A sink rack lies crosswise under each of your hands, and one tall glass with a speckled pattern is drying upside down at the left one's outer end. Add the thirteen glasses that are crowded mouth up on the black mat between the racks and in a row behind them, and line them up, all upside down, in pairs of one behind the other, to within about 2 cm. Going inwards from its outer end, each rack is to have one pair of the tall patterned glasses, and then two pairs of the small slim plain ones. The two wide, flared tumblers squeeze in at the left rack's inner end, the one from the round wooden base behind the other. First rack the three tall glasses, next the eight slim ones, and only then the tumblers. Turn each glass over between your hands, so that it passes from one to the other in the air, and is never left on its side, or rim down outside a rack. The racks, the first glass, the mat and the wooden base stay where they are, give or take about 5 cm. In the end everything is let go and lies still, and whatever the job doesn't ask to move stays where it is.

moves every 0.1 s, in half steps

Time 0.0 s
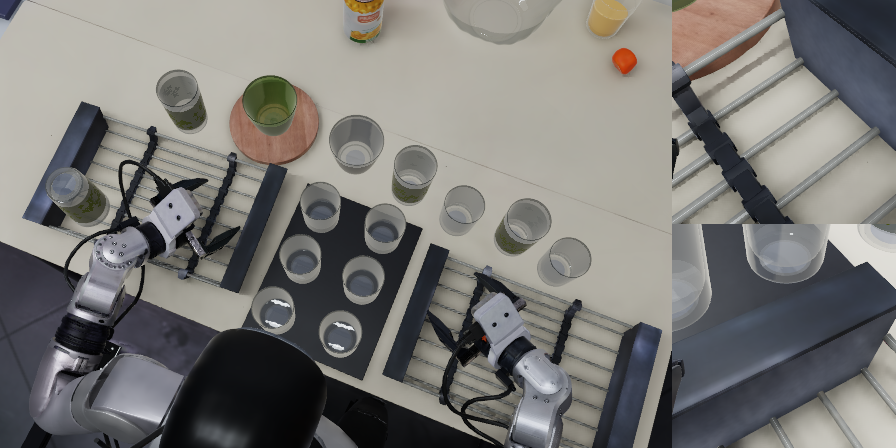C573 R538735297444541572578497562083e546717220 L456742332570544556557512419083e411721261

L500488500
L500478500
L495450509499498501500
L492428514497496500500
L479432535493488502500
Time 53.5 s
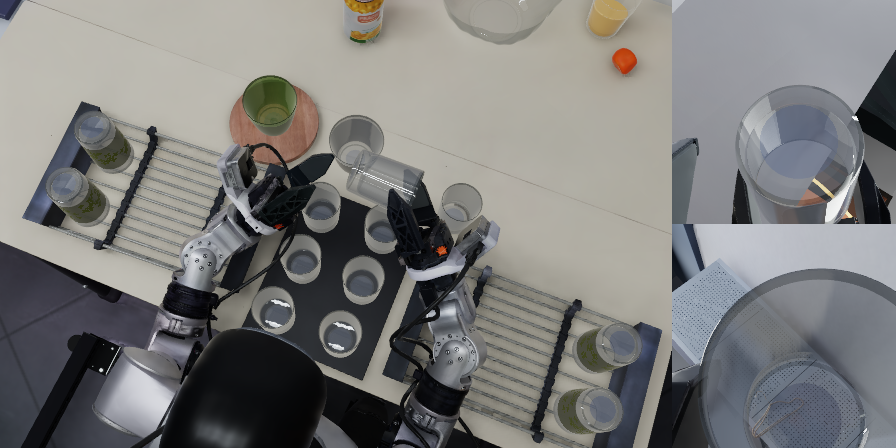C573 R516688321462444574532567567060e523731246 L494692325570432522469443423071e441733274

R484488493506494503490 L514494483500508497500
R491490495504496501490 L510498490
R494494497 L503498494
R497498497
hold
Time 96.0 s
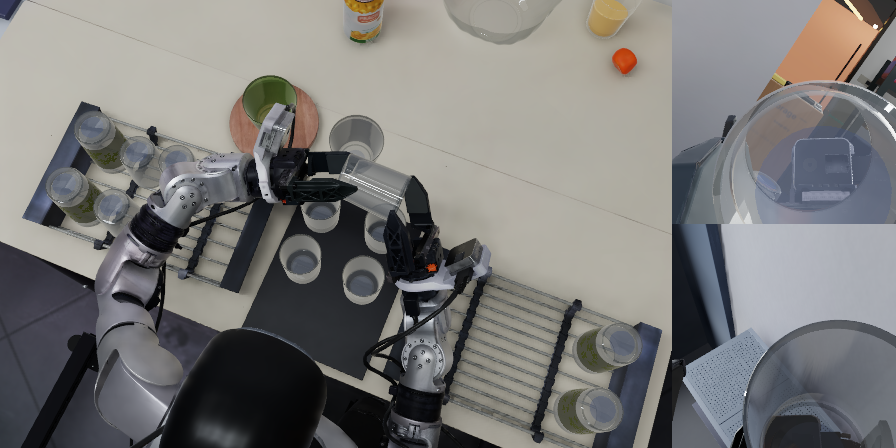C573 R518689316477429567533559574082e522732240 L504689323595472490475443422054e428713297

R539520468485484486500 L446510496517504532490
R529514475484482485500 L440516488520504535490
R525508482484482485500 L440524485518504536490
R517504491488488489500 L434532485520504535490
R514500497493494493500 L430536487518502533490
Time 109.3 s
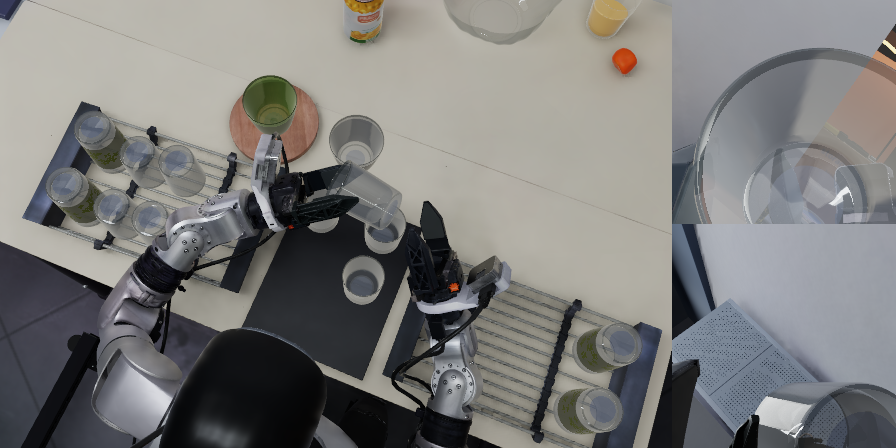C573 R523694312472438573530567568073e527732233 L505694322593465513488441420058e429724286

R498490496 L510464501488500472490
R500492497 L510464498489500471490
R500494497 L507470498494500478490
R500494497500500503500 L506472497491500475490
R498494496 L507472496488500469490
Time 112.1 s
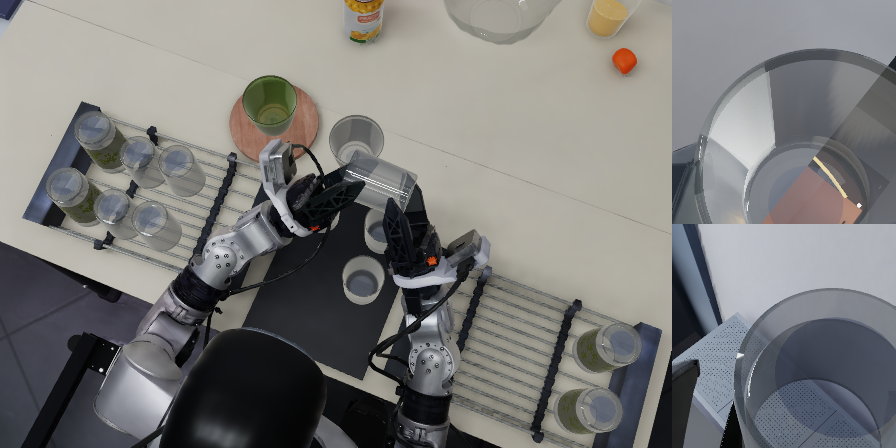C573 R516686319475436573528567569073e523732241 L507686323577440523470435430058e440730282

R493500510
R496502504499502499460
R496502504499502499460
R497500503499500499460
R496500502500500497460
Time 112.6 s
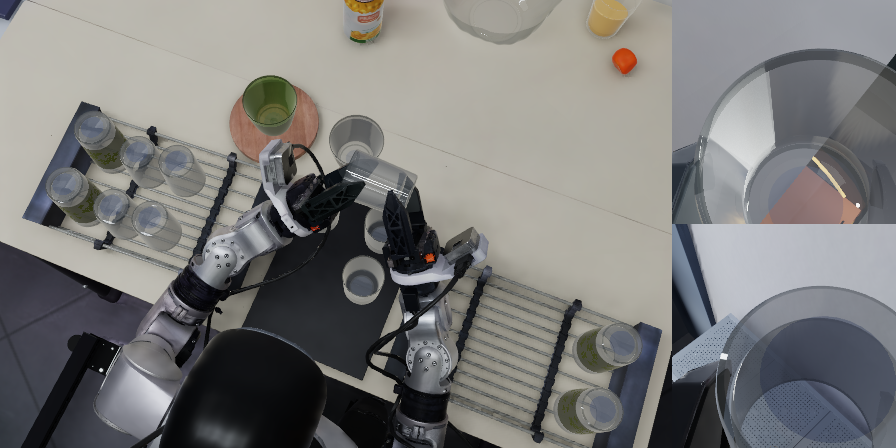C573 R515686320476437574529568567053e523732241 L507686323576440522470435430058e439729282

R500500500500500497460 L494504500500500500525
R501500499500500497460 L489506500500500500525
R517504491493504490490 L472516504504500507521
R532508483485508484490 L456528506508498515500
R546514472478512477490 L454536506512498525500
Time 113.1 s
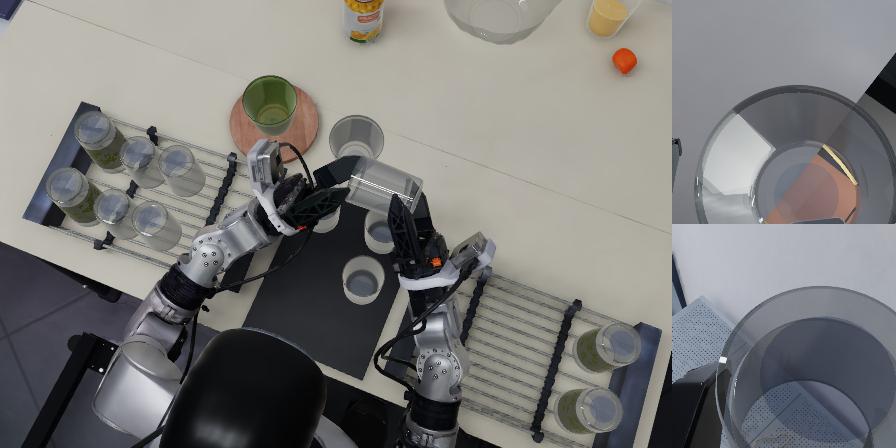C573 R518689319473446579537570561053e526731238 L503689323580443521474436428081e434728282

R548516466478514474490 L456536506515500531500
R552524461476516473490 L468536511518500533495
R554528460475516471490 L476538514518500533495
R558534458475516471490 L485546519518498536500
R561536458475516471490 L487548520520496538500
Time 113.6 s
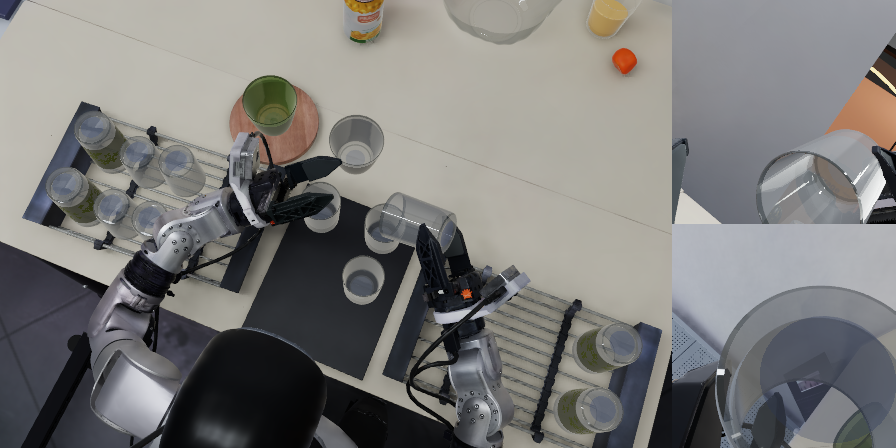C573 R527697312472469591556571542053e535727226 L498695324590459514485441421077e426724284

R562538460475516471490 L487552520520496538500
R564536458476518470490 L485554519518496536500
R565536460476518470490 L485556519518496539500
R567534461478518468490 L484556518518496539500
R570534464476518467490 L482556516520496538500
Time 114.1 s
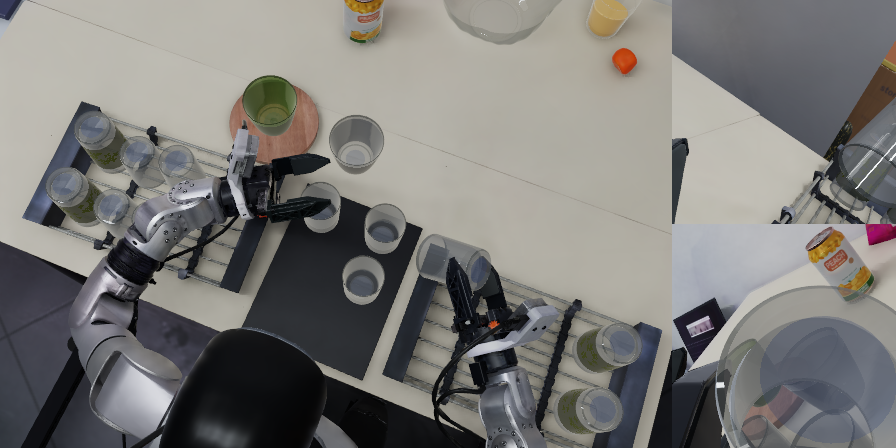C573 R539708303477495597575563520053e540720214 L496706327598482511501451413077e421719287

R572536466475518465490 L481556515520496538500
R577536468475520465490 L478554515520496538500
R580536468475520465490 L478552515521496539500
R580534470475520465490 L476550514520496538500
R578532472475520465490 L475548512521496536500
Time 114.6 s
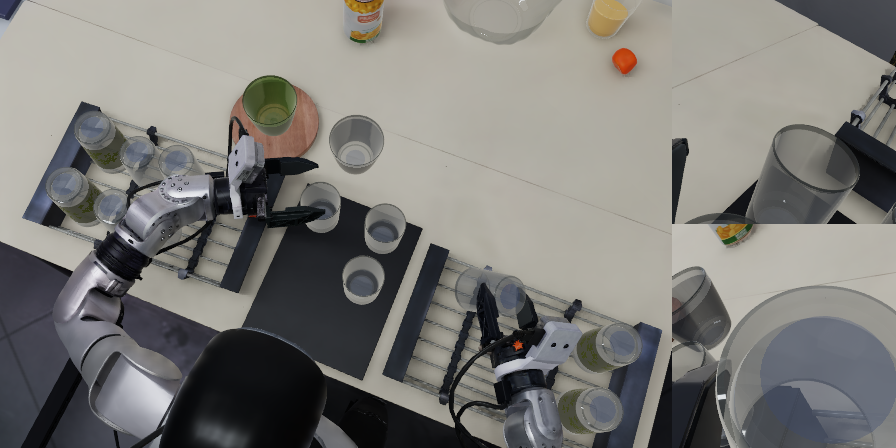C573 R553719296490523597590544499053e543713208 L493718329599509511513467406077e417715288

R559518481485516475490 L481532509515496525500
R555514483484516477490 L479532508515496525500
R552510485482516475490 L479532508514494526500
R550510484484516477490 L479530511515494525500
R548506487486516476490 L482526508514496524500
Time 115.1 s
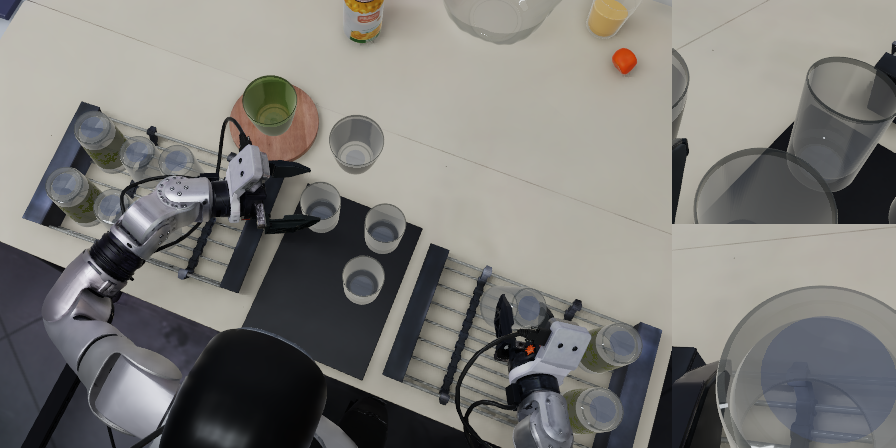C573 R560725293502537593595529486053e544709207 L490724329596524513518480404077e415712288

R543504489486514476490 L482524508512496525500
R539502490485512475490 L481522509512496525500
R531498493489510482490 L483518509509496519500
R528496493488512481490 L485514510512494519500
R530496495485512478490 L483514509514494524500
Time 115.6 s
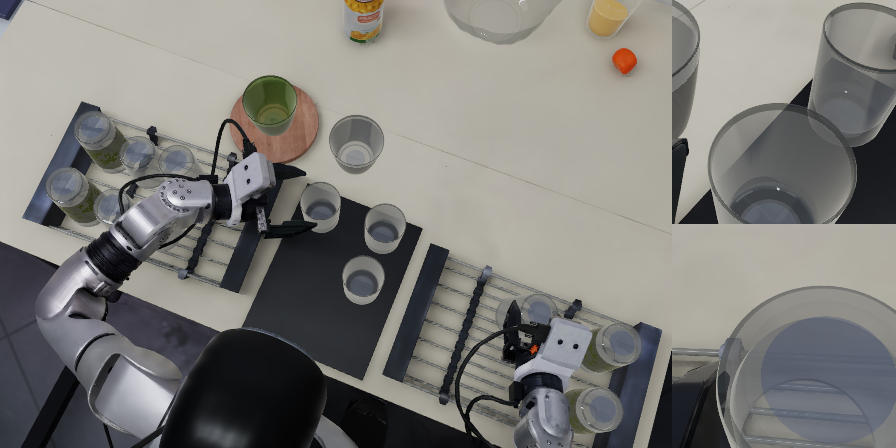C573 R565728291513547587596514477053e546707207 L489728328592536515520489403077e414710288

R530494495485512475490 L482514511515494525500
R527494495487512479490 L485512510514496524500
R524492495489512482490 L485510510511496521500
R520488499494508486490 L486506512508496515500
R517486499500506492490 L486506512506494508500
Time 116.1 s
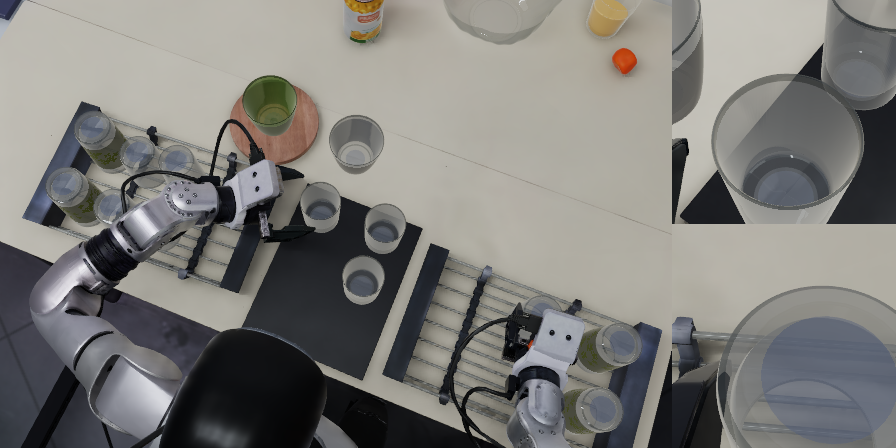C573 R567729290523553581596501472053e548705209 L488730328587546517520498402077e413708289

R517486499503504494490 L488502513504494504500
R516486501504504496490 L488500513503494503500
R517486499503504494490 L488500513503494503500
R517484499504504496490 L488498513
R516484501504504496490 L490500510
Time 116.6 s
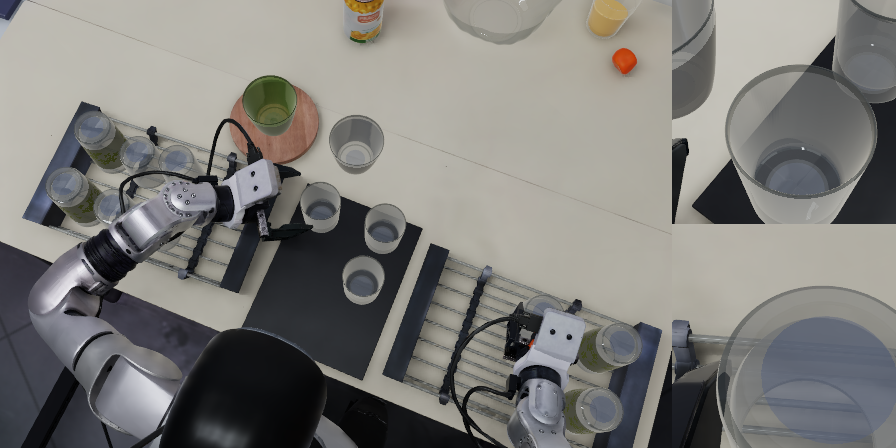C573 R567728290524553582596500472053e548705209 L487730329586546520522499403077e413708289

R511490500 L495500506
R507498498
R504498498
hold
hold
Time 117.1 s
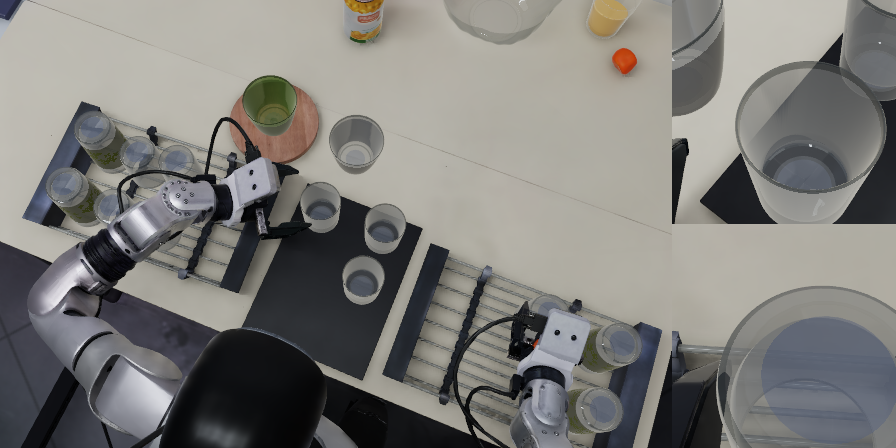C573 R569727290525552582596500471053e549705209 L487730329586547520523500403077e413708289

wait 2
R501510499 L511512502
R503522497 L521522504
R507538496 L538542506
R510550495 L547554505
R513548495 L541552506
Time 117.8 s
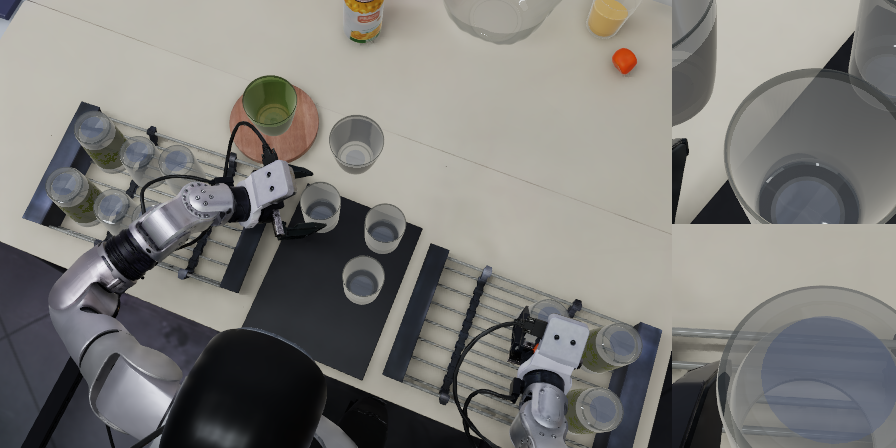C573 R570732289525552582596500470053e547707208 L492735331586546521524499403077e417712290

R513544495 L528546502
R508534497 L516528501
R504528496 L513516498
R499518499 L508504497
R497510500 L511500494
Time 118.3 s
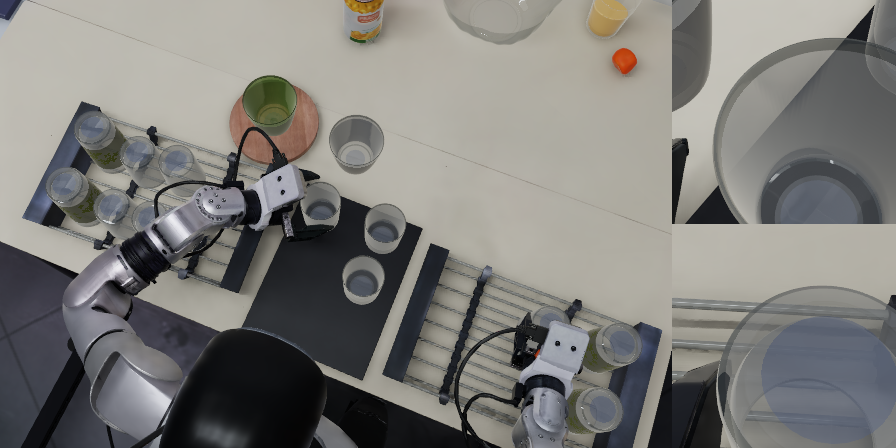C573 R572739288526552581595499470053e545709208 L494742332585548522525500403077e421715291

R496506502 L510498493500504497460
R496504502 L510498493500504497460
R494498503501498501518 L510492495500504497460
R494492503501498501518 L510488495500504497460
R496472502500500500516 L508464494500504497460
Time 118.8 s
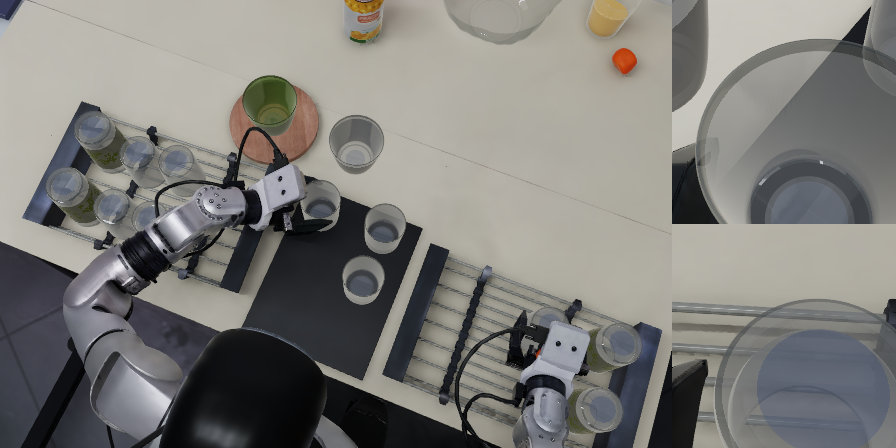C573 R573738289526551582595499470069e546709208 L494742332585548521524500403058e421714291

R494458500 L507438496501502496460
R489446500500494508500 L510412495497502483490
R485444502503488514500 L513402495491502472490
R478456506511480524500 L514412494485502461490
R471468511514474529500 L515422495483502457490
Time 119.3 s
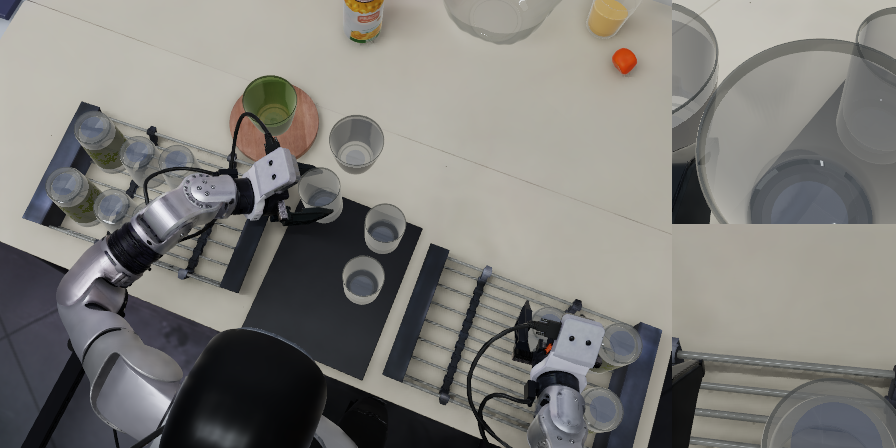C573 R570727290516548586597507478070e548705208 L495728332590538519524491403058e420712292

R466486512515474533500 L518436492481500453490
R461490518518472533500 L520448494480500451490
R450488527520472535500 L520448494481500450490
R442488527517472535500 L520446494483500451490
R434484529517472535500 L519440491483500451490
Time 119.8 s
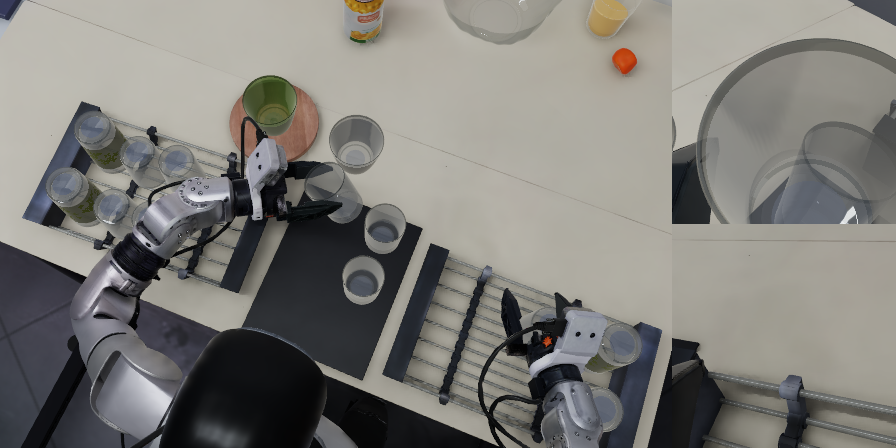C573 R561722296488535593595530501070e549706211 L499719330598511517519470407058e422718288

R433480531517470535500 L519438488483502451490
R433474531518470536500 L521436487483502451490
R432468529515470536500 L518436487483502451490
R430462528515470536500 L518434484481500450490
R429456526515468536500 L515432484480500451490
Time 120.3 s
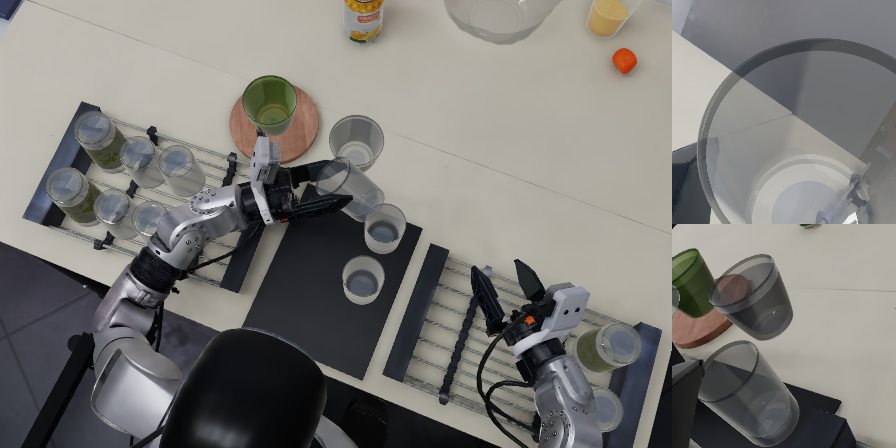C573 R548714303462515591583549527070e551709218 L502709329597482519508452413058e428724285

R429450526515468536500 L515428481481502453490
R429446526515468536500 L516424480483502451490
R430440525515468536500 L516424477483502451490
R431440524515468536500 L515426475483502451490
R437440521514468535500 L512430476483502451490
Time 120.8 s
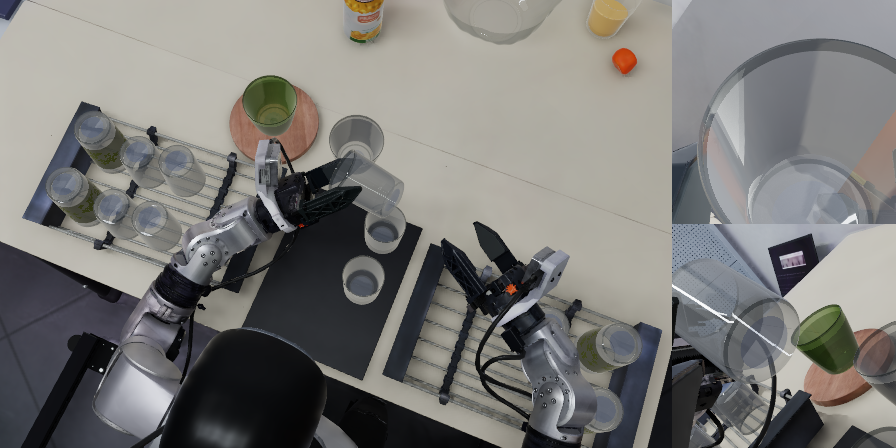C573 R534700310443490581562560551070e551712229 L506696326586456526493440420058e436729281

R440444518514466535500 L511434477483504451490
R450454513514466535500 L511444477483504451490
R458462510515466533500 L511452477481506453490
R470474505512472528500 L509462478486504462490
R476482502508478521500e486514536 L508470480490506469490
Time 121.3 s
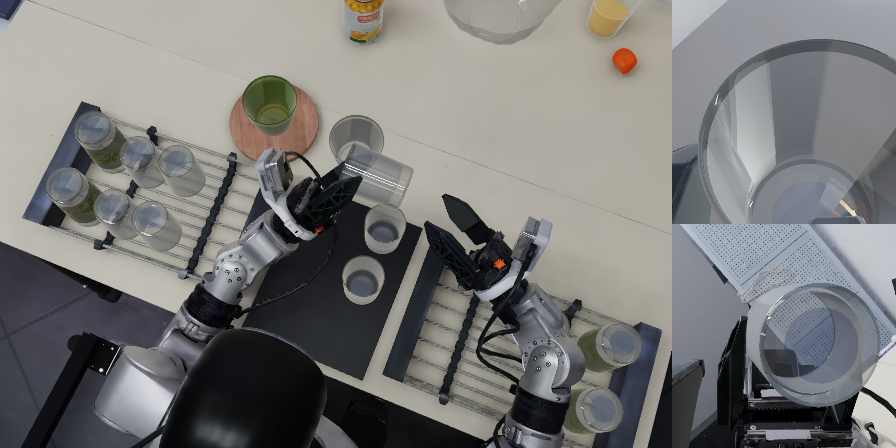C573 R527690313433468567537563568070e550714239 L506688325570437534477435428058e445732276

R483494501503486511500e488512522 L508480480496506480490
R487496499502492504500 L509486481500508489490
R491496497 L509488481501508493490
R490494496 L509488481503508494490
R489496498500494500500 L508486480503508494490
